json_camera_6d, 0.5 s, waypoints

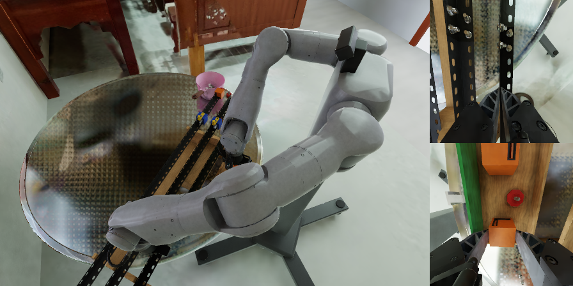R 85 106 1067, 4 55 84, -91 -33 26, 40. L -195 351 790, 3 58 81, 91 31 -26, 2. Camera 940, 0 -62 -78
{"right": {"position": [0.085, 0.106, 1.067], "rotation": [-0.423, 0.768, -0.481, -0.905, -0.333, 0.264], "gripper": 0.040}, "left": {"position": [-0.195, 0.351, 0.790], "rotation": [0.402, -0.751, 0.523, 0.915, 0.310, -0.259], "gripper": 0.002}}

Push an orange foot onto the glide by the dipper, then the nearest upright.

{"right": {"position": [0.084, 0.063, 1.025], "rotation": [-0.437, 0.757, -0.486, -0.899, -0.345, 0.270], "gripper": 0.000}, "left": {"position": [-0.195, 0.351, 0.790], "rotation": [0.403, -0.752, 0.522, 0.915, 0.310, -0.258], "gripper": 0.000}}
